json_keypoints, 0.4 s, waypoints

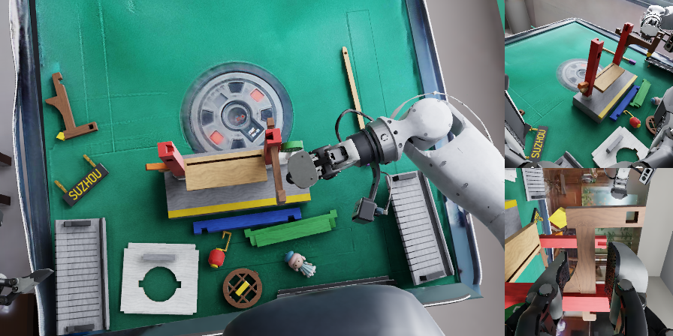R 354 -54 220, -25 97 0, -1 0 100, 34. L 301 358 331, 61 -79 -3, -78 -61 16, 120. Camera 216 33 1147, 17 -2 -98, -13 -99 0
{"right": {"points": [384.7, -169.7, 220.6, 354.8, -53.6, 193.3, 354.1, -53.6, 247.4]}, "left": {"points": [228.0, 452.8, 334.4, 247.0, 315.3, 341.9, 355.9, 400.5, 319.8]}}

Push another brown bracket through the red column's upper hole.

{"right": {"points": [391.7, -196.5, 221.0, 362.5, -80.2, 193.3, 361.6, -80.2, 247.5]}, "left": {"points": [228.1, 452.7, 334.4, 246.9, 315.2, 342.0, 356.2, 400.7, 319.8]}}
